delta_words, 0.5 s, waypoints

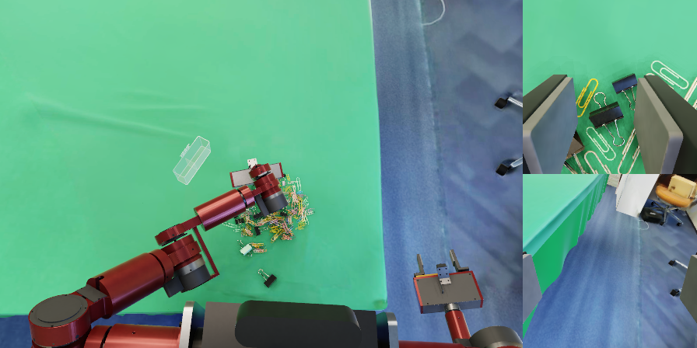R 487 1162 256, 3 37 93, 96 -27 8, 78. L -21 1232 527, -7 94 33, 98 0 21, 30. Camera 1262, 0 92 40, 100 0 0

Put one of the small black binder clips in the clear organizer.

L down 12 tipaway 0 close 4
